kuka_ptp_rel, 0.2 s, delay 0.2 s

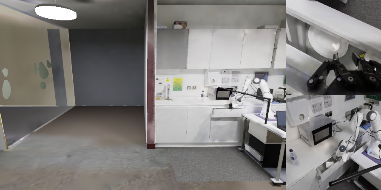R joints 45 27 27 -125 -55 131 90, 472 -231 -105, -20 -40 -89, 87 35 -35, 44. Camera 2028 2629 789, 2 -98 -21, -100 -2 0

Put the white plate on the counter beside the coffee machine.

PTP_REL {A1 0.00, A2 2.24, A3 -1.16, A4 0.80, A5 -2.17, A6 1.00, A7 1.12}
GRIP(45.1)
